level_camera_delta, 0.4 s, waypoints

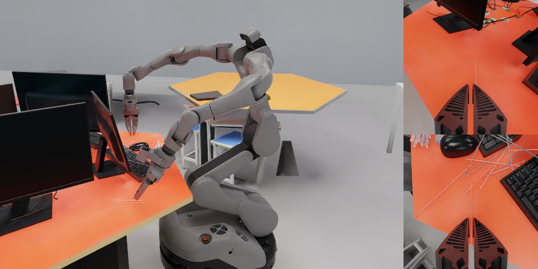R -428 798 2217, 3 99 -15, -99 0 -17, 11. L -266 779 1399, -55 84 2, 3 0 100, 11. Base. Camera 814, 0 34 94, 100 0 0

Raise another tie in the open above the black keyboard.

R499500498500500500499 L501500500500500500501 B500500500
